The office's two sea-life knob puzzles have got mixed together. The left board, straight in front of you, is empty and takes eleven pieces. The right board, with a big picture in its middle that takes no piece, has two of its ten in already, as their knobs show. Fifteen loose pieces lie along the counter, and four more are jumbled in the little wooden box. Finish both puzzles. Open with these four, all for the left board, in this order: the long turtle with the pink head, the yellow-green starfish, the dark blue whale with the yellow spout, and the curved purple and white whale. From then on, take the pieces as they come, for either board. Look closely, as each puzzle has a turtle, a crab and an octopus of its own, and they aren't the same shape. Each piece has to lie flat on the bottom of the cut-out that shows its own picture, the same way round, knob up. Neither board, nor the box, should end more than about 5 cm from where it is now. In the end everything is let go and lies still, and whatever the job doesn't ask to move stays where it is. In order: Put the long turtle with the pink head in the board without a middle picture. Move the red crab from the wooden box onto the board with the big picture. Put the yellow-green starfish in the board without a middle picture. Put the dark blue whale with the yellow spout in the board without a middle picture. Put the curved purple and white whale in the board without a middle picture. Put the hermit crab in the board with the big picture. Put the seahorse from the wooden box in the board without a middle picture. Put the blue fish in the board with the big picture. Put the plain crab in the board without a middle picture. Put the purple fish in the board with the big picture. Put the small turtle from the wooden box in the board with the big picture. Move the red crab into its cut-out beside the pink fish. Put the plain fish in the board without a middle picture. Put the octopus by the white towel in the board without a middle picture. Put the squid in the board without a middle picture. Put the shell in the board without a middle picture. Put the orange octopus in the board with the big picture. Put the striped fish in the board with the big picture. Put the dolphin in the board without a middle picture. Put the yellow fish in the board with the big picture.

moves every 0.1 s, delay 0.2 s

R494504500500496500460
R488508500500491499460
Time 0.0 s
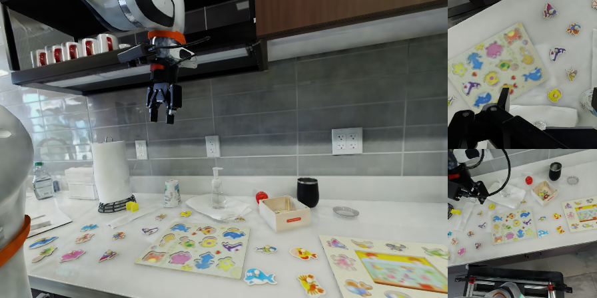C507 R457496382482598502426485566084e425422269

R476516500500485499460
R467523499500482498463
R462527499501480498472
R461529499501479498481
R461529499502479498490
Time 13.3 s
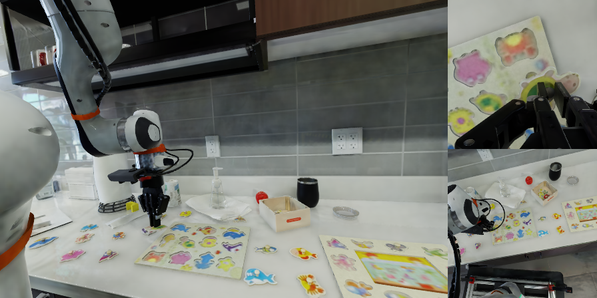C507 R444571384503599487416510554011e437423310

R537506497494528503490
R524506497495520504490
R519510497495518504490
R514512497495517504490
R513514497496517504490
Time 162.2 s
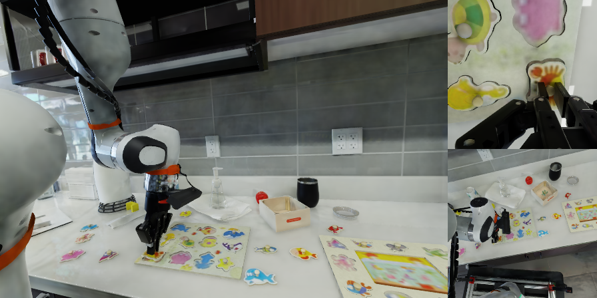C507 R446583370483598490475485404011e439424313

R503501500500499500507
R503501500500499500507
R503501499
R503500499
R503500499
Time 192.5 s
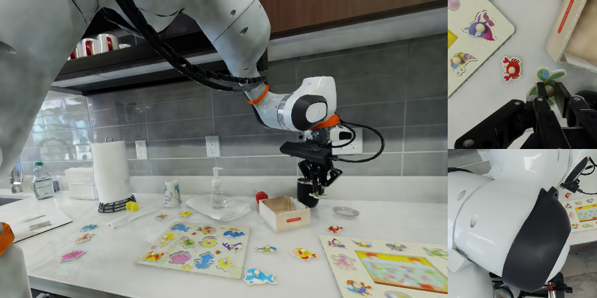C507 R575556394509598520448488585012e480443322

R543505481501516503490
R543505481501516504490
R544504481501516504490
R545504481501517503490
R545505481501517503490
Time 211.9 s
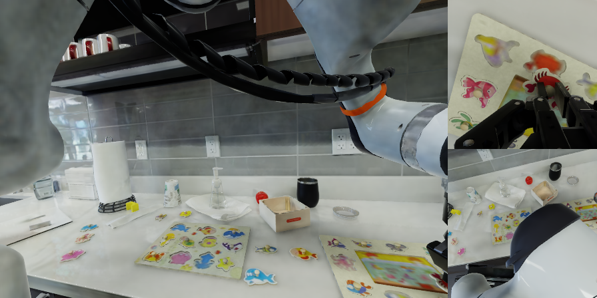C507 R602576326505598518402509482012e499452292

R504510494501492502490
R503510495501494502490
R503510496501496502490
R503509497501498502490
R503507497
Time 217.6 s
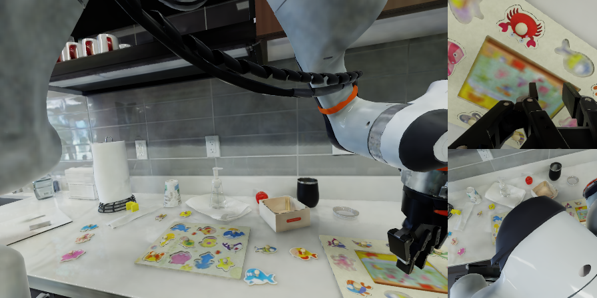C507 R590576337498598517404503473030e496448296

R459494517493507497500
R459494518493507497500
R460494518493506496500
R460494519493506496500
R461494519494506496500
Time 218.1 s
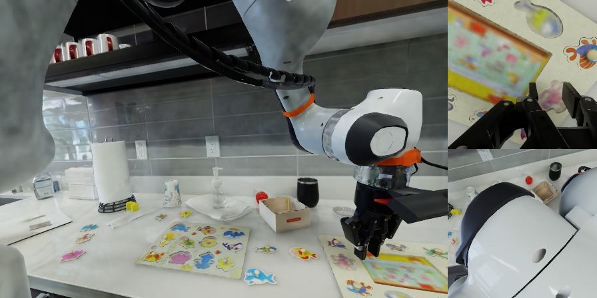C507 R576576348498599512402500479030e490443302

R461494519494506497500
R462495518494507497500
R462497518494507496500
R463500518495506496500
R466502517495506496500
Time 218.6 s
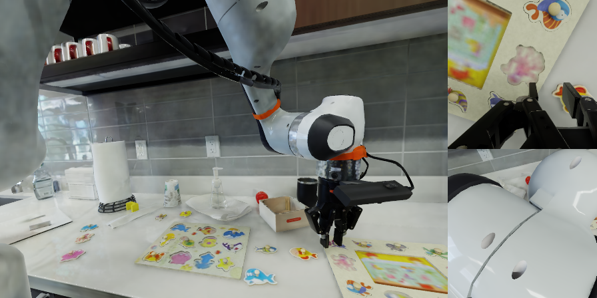C507 R563576358497600506401498485030e484439308

R475502511496505496500
R482506505497504496500
R488509501498504496500
R492511499498503496500
R494511500498503496500
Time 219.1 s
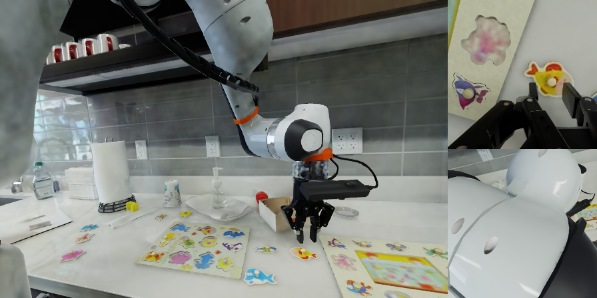C507 R552578365496600502401496489030e480438312

R496512501498502496500
R498512501499502496500
R500512500499502496500
R501512499500502496500
R502511499500501495500
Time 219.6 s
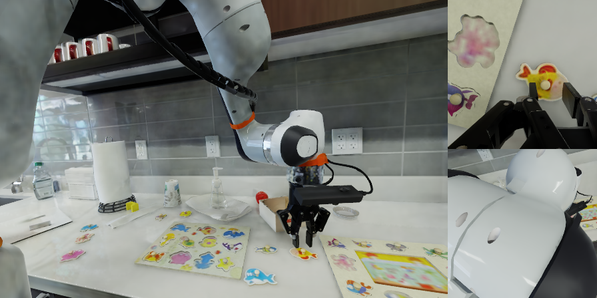C507 R550582365496600500401496491030e481439313

R501510500500501495500
R501507500499501496500
R500505500499501496500
R501502500499501496500
R501501501500501496500
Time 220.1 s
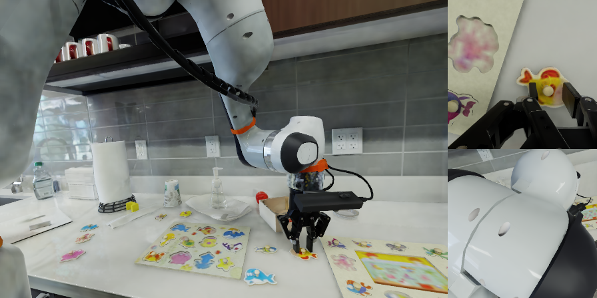C507 R550585365496600500400496491030e482441314

R501501501500501496500
R501501501500501496500
R500501500500501497500
R498501499
R499500499
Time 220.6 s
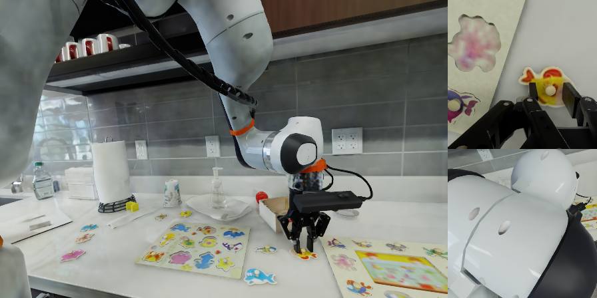C507 R550585366498600500400498491030e482441314

R499499498
hold
R500498499
R500498500
R500498500
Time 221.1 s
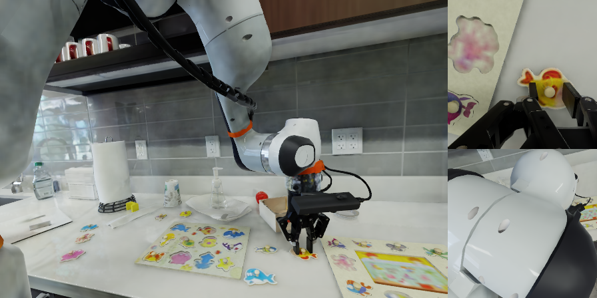C507 R550586365500600500400500492030e482441315

R500498500500500500470
R500498500500500500470
R500498500500500500473
R499499500500500500482
R499499499499500500489
R499500499499500500489
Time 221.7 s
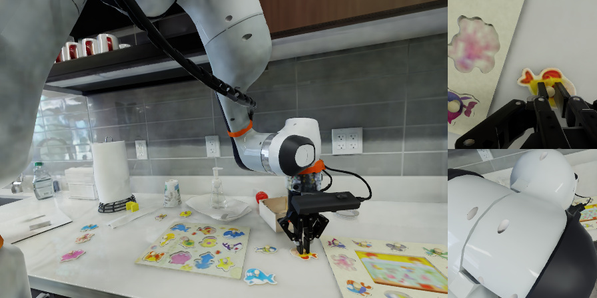C507 R550586365500600500400500492011e482441315

R499500499499500500489
hold
hold
hold
hold
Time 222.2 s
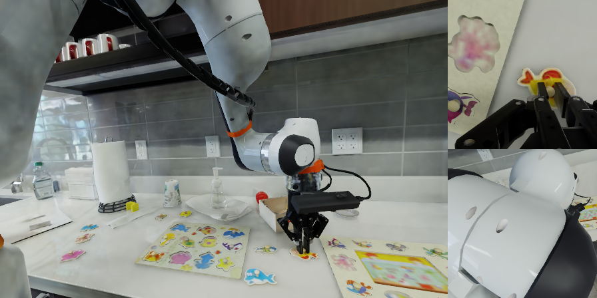C507 R550586365500600500400500492011e482440315

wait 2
R499497500
R499493500
R499486500
R499480499
R496476499500506501490
R493474500500512500490
R486476500500519500490
R480480501501523500490
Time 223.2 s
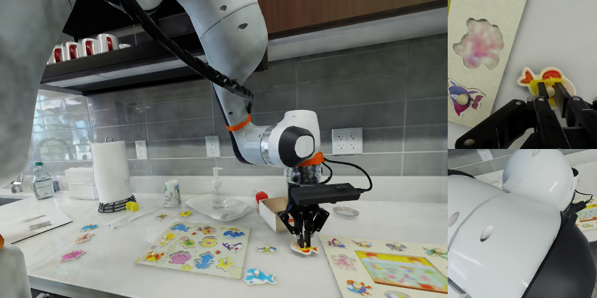C507 R551580365501600499400501494011e479438314

R474485501501526500490
R471489501501527500490
R470492501501528500490
R470494501501528499490
R471495502501528499490
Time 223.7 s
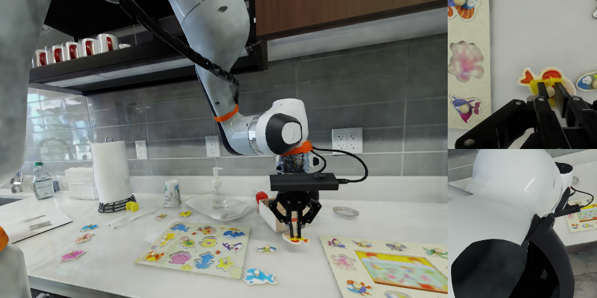C507 R544574365502600498403503524011e472433312

R472496502501528498490
R474497502501528498490
R475498502501528497490
R475499502501528497490
R476499502500527497490
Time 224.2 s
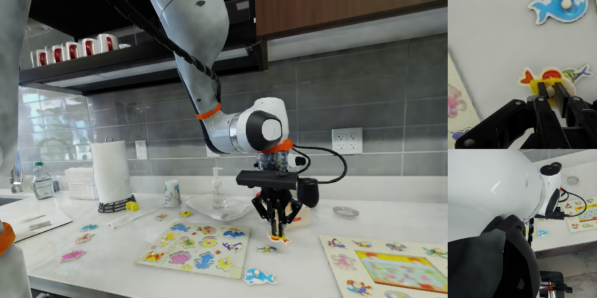C507 R533572365502600495418504557011e465430312

R476499503500527497490
R477499504500527497490
R477499505500527497490
R477499505500527498490
R477499506500527498490
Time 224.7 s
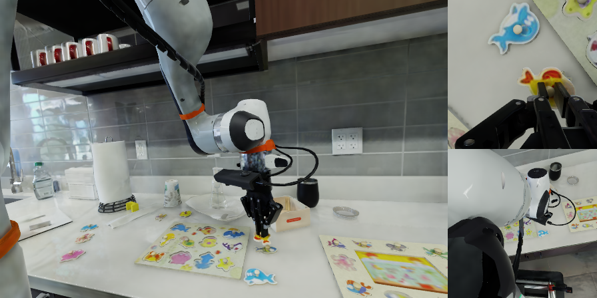C507 R522572366502600492443508582011e459427311

R477499507499527499490
R477499508499527499490
R477498509498527499490
R477498510498527500490
R477498511498527501490
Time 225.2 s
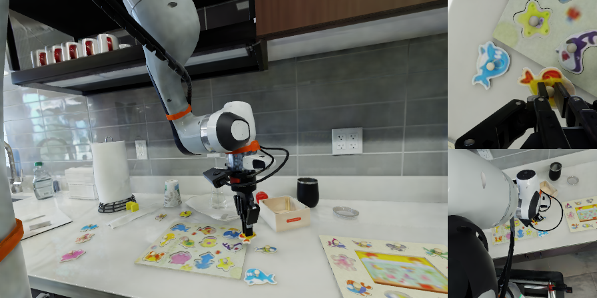C507 R513573369502600491476509597011e456426311

R478498513498528501490
R478498515498528502490
R478498517498528502490
R479498520498528502490
R481498523498528502490
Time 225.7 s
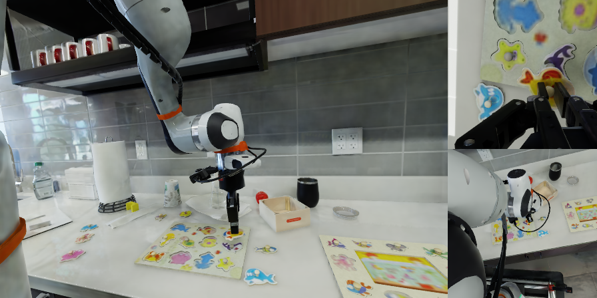C507 R504573372499599488511512599011e453426312

R481498525499528503490
R482499527499528503490
R483501528499528503490
R483503529498528504490
R483504530498528504490
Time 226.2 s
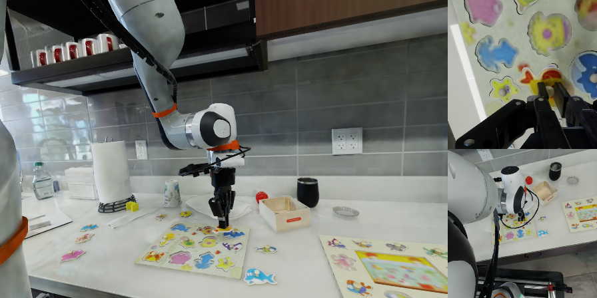C507 R497571378495599488545513589011e452426314

R483506531498528504490
R483507531498528504490
R483508531498528505490
R483508532499528505490
R483510532499528505490
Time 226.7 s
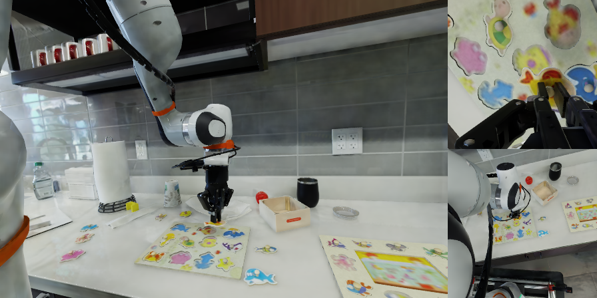C507 R491571385490599490570514570011e451427316

R483511531499528505490
R484514530499528505490
R485516529499526504490
R490515525500520503490
R494517522501516503490
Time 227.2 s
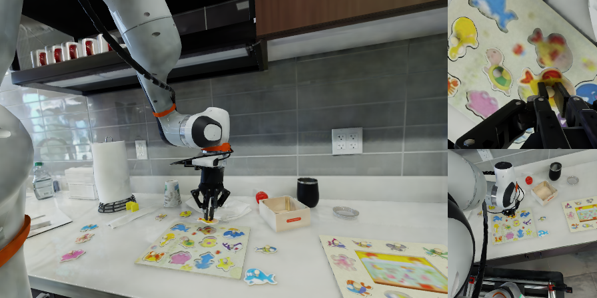C507 R484572393484598494591518537011e451428320

R497518520502513502490
R499518518502511502490
R499518517502509502490
R499516517502508502490
R499516516502505501490
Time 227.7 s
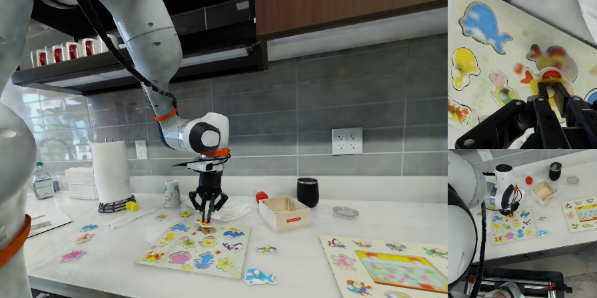C507 R481576395481598496596519520011e451430324

R500516516502503501490
R500515515
R500513515
R500510515
R500508515
